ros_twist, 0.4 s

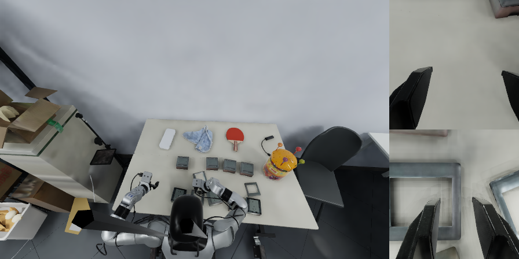R 264 -37 28, 4 49 -87, 100 -10 -1, 29. L 279 250 111, 71 -20 -68, -26 -97 1, 68. Camera -80 -26 1033, 65 3 -76, 5 -100 0

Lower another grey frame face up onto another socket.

right_twist: {linear: {x: 0.002, y: 0.001, z: -0.024}, angular: {x: 0.00, y: 0.00, z: 0.00}}
right_gripper: {position: 0.029}
left_twist: {linear: {x: 0.001, y: 0.000, z: 0.001}, angular: {x: 0.00, y: 0.00, z: 0.00}}
left_gripper: {position: 0.068}
